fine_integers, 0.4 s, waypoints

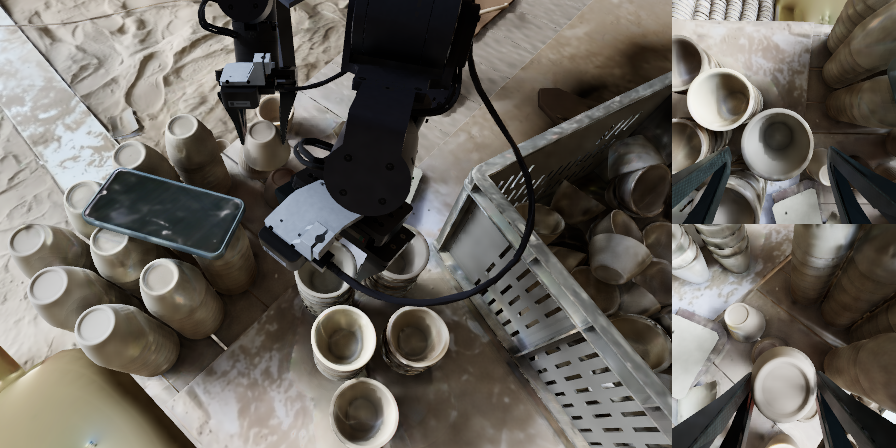R 334 220 100, 41 48 -77, 76 -65 0, 54. L 401 439 159, 44 6 -90, 17 -98 2, 83. Camera 513 572 574, -30 -33 -89, -75 67 0
33442,22019,10004,-24696,-11422,-8853,5400,40098,43888,15871,-30244,-2702,-7064,8317

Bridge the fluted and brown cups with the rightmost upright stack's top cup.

33277,21724,7865,-24836,-11387,-8734,4932,40405,44037,14356,-30110,-2771,-7192,8402
